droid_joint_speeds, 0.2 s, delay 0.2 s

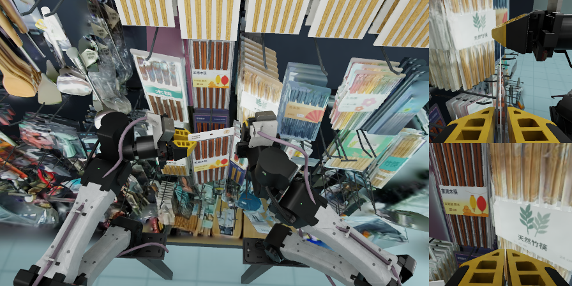R joints 55 38 49 -11 47 -1, 232 -111 1189, 99 14 -1, 14 -99 2, 0. L joints -13 45 46 -11 63 8, 190 38 1150, 25 -96 -8, -97 -26 1, 9. Camera -170 -27 1713, 54 1 -84, 5 -100 2

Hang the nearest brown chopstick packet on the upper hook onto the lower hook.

[0.03, -0.04, -0.08, 0.03, 0.04, -0.01, 1.00, -0.01, -0.01, -0.38, 0.43, 0.00, -0.05, 1.00]
